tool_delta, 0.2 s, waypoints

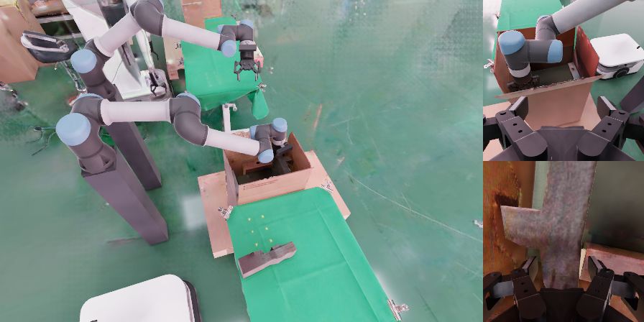R 219 1162 890, 8 100 3, -89 8 -44, 62. L 33 784 1128, 2 65 -76, -100 0 -4, 85. Camera 1187, 0 80 59, 100 0 0

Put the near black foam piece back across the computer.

R500501502500501500501 L500500500500500500501
